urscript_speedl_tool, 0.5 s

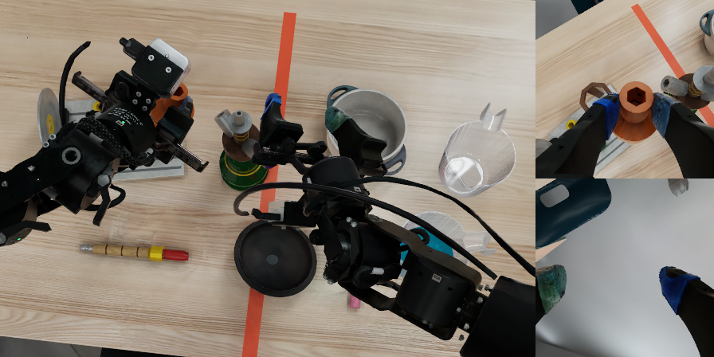R 39 675 307, -25 32 91, -85 -52 -5, 72. L -107 686 325, 33 66 67, 82 16 -55, 25. Camera 897, 0 95 31, 100 0 0

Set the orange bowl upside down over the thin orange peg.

speedl(in_tool([0.000, 0.000, 0.000, 0.00, 0.00, 0.00]), a=5) # right
rq_move(53) # right
speedl(in_tool([-0.106, -0.022, 0.064, 0.00, 0.25, -0.22]), a=5) # left
rq_move(226) # left
